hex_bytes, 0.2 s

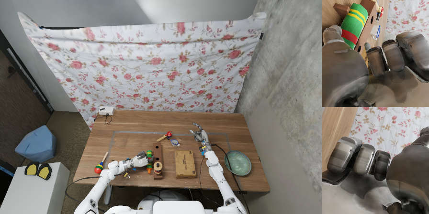R 247 1122 769, -89 -10 44, -37 -39 -84, 95, tips -72 -111 233, -72 -223 232, -29 -144 135, -8 -146 131, 11 -151 124. L -94 1275 602, 24 60 77, 82 -55 17, 60, tips -74 133 225, -76 205 225, -32 151 125, -12 153 123, 9 160 116. Camera 1332, 0 75 67, 100 0 0

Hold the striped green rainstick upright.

8008008008008008000008008008008008008008008008008008008008008008007EC7EE8588008008005FC800800800800800800800800800800800800800800800
